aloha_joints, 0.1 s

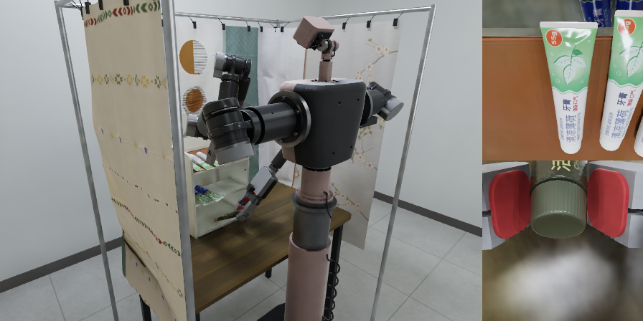R joints -61 90 38 -77 28 60 -11, 370 60 72, 30 50 -81, 85 -52 -1, 23. L joints -154 -112 -67 95 0 -140 -32, 402 120 364, 39 -1 -92, 4 100 1, 106. Camera -596 848 805, 72 -60 -34, -64 -77 0
[-2.685, -1.960, -1.164, 1.651, -0.006, -2.440, -0.552, 1.00, -1.072, 1.569, 0.670, -1.343, 0.496, 1.053, -0.201, 0.22]

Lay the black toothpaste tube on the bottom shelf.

[-2.685, -1.960, -1.164, 1.651, -0.006, -2.440, -0.552, 1.00, -1.088, 1.572, 0.672, -1.343, 0.468, 1.041, -0.164, 0.21]
